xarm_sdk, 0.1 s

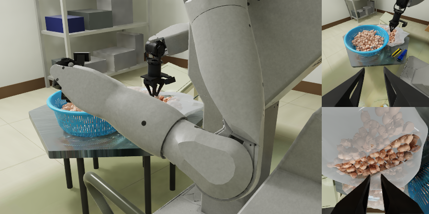R 512 -167 85, 5 -2 -100, 3 100 -2, 26. L 358 290 240, 55 -65 -53, -76 -65 0, 46. Camera -439 855 571, 62 -69 -36, -75 -66 -1
right.set_servo_cartesian([512.5, -166.9, 85.2, -178.8, 2.9, 178.1])
right.set_gripper_position(247)
left.set_servo_cartesian([358.4, 289.6, 240.3, 179.6, -58.3, -49.2])
left.set_gripper_position(436)

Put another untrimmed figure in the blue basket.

right.set_servo_cartesian([515.4, -155.9, 81.8, -180.2, 4.1, 178.7])
right.set_gripper_position(242)
left.set_gripper_position(446)
